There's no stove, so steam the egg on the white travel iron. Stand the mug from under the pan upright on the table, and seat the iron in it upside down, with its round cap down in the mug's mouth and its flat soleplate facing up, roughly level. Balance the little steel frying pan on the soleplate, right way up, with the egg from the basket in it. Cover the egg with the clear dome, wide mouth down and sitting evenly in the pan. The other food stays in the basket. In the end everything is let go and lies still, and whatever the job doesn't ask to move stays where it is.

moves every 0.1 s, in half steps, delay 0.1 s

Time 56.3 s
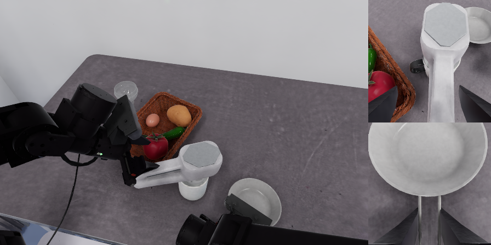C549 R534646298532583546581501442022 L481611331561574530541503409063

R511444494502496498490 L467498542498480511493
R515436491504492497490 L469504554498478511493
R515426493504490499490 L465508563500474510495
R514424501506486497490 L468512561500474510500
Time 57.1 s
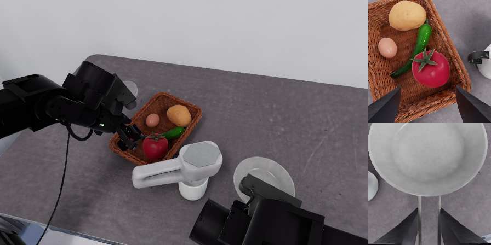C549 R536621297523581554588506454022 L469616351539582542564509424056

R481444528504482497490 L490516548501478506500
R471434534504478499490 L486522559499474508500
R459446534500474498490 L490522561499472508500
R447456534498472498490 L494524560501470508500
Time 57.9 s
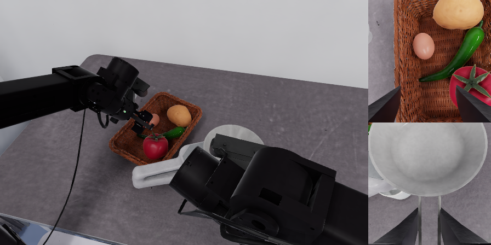C549 R521606307510582556598503479022 L468626369514586549583516447056

R451490513498484502490 L510526531499476506500
R463492511499490504490 L513520526499478506500
R471494509501492504490 L514516520499482506500
R475494507501494504490 L511514514499486504500
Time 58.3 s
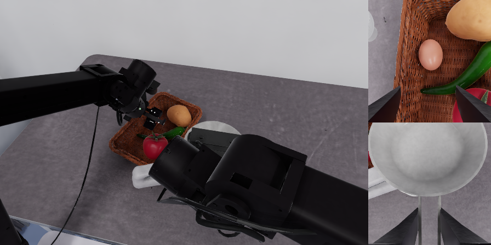C549 R514606309506583555599502486022 L470630374505587549588519457056

R477494506501494504490 L508512513499488504500
R483494505 L506510509498490502500
R483494505503496504490 L505510507500490502500
R481494505503496504490 L508510509501490504500
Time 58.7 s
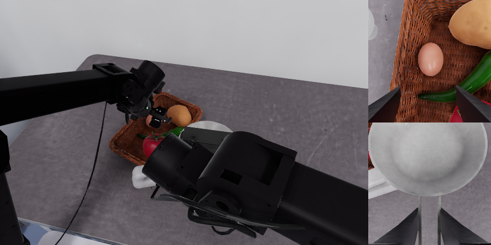C549 R512606309504584554599502489022 L472632376501587549590520463056

R479496508503494504490 L510510510499490504500
R481496507 L507508507499492504500
R485494505 L501506504
R489494504
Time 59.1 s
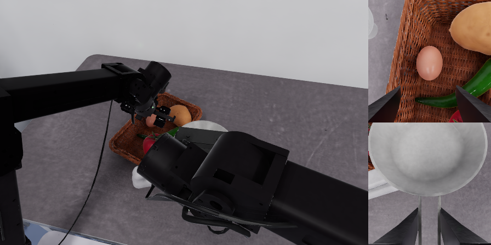C549 R510606309503584555600502491022 L473633377497587548591522466056

R491494506
R493494505
R491494504
R491494504
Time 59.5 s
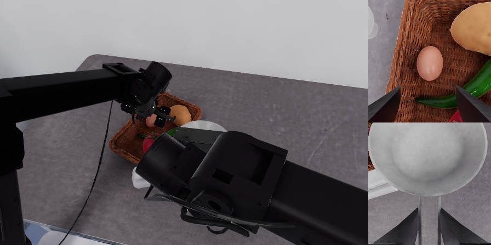C549 R510606310503584555600503491022 L473633378497587549592522466056

R494496503
R496498503
hold
hold
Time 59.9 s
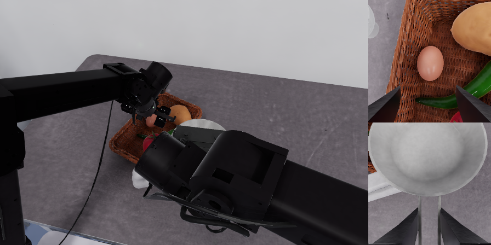C549 R509605310502583555600504491022 L473633378496587549592522467056

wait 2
R500512502496500499490 L505512507
R503524506495498497490 L508524513500498498500
R503532506 L511544527
R502536502 L511556537
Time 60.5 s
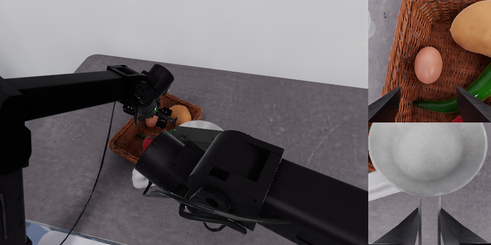C549 R509608311502584554600503492022 L474638380496588548592523467056

R502526500 L505544530502498498500
R502512500 L503540528
L504544532
R502504500498500500525 L501542526
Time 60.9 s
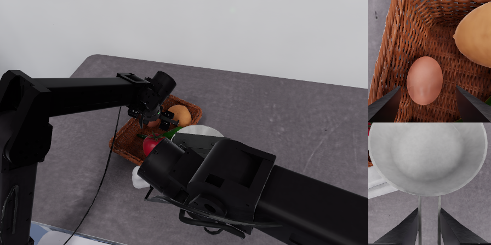C549 R508611311502584554600503493022 L475647385495587549593522469056

R504504499498500500525 L501528518
R504504499498500500520 L506508509
R504506497 L501504506
R501494492 L498502502500502500479
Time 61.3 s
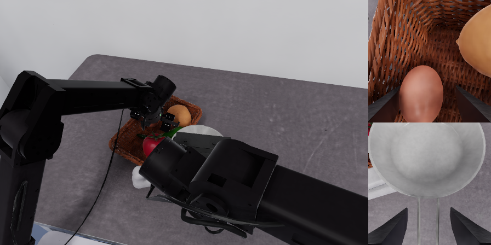C549 R509611311501584554600503492046 L475651387496587549593522469056

R501482486 L498502502500502500479
R503458473500502502500 L500502502500502500488
R504442467501502506500 L500502502500500500494
R518446476505504517500 L500502500500500498494
